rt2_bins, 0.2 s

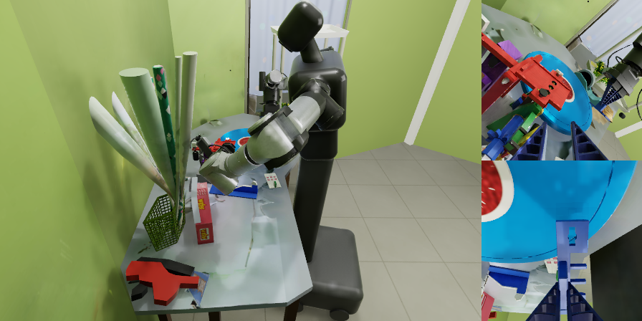R 164 -213 148, -8 49 -87, -95 -30 -8, 8. L 328 155 254, 21 -95 -21, -64 -30 70, 23. Camera 58 1124 886, 17 -81 -57, -98 -20 0

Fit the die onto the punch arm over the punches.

0 148 158 139 141 116 158 255 128 128 128 128 128 128 195
